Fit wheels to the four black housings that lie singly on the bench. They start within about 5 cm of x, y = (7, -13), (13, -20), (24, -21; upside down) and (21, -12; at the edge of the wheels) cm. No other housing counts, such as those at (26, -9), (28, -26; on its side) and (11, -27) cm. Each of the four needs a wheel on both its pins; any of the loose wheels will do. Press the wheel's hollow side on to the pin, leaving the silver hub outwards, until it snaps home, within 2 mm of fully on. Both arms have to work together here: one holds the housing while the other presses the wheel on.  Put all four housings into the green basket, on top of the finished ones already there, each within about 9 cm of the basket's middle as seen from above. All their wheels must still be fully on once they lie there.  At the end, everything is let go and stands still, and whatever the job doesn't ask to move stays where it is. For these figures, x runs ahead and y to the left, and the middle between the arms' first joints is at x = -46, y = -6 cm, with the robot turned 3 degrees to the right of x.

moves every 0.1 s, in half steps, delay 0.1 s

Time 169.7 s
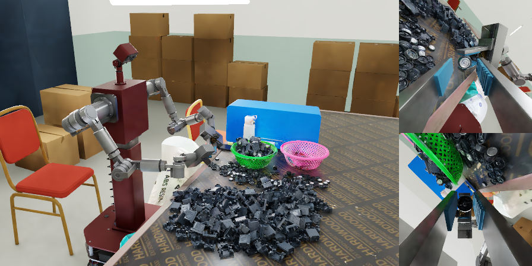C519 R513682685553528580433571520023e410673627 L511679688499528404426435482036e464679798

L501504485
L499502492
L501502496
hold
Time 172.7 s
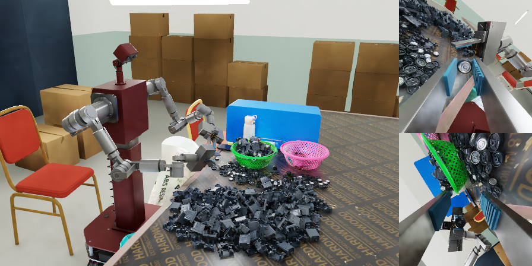C519 R521686676564536568455589495046e410672625 L511675692502535406409461484023e468676802

R560512466425504451500 L498462513524522425490
R562510465421502456500 L500462513526526425490
R560510466418500461500 L500460513526530425490
R560508466415498465500 L500462513526532431490
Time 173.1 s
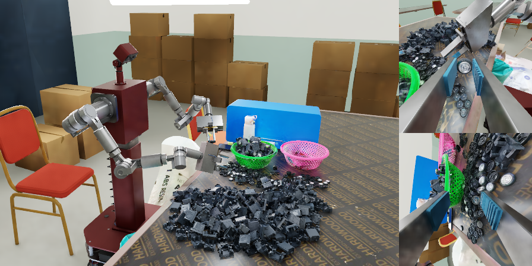C519 R534688667579545541485580441046e413669624 L511667695508549413402519501023e478667805

R560508466413496470500 L500464511526532437490
R560510466411496477500 L500472506518524455490
R560506466410496481500 L502480506511516473490
R552510468419496489500 L499492504506508487490
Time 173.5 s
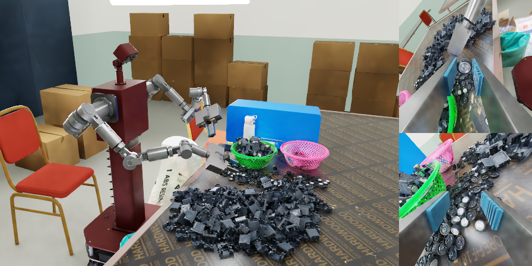C519 R547691659587548512498527404047e420660628 L512661697512559420417550524023e486657805

R546510475432496493500
R529520487458498496500
R514524497480500499500
R504518501491500499500
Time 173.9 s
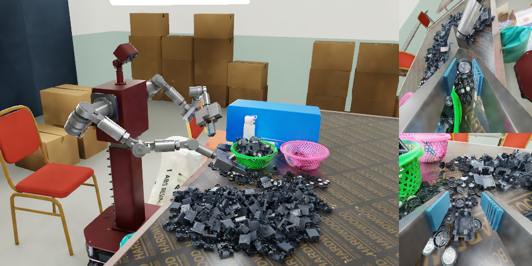C519 R554695656588547496500493400047e426652635 L512660697512559420418551525023e486655805

R501514502
R500508500
hold
hold
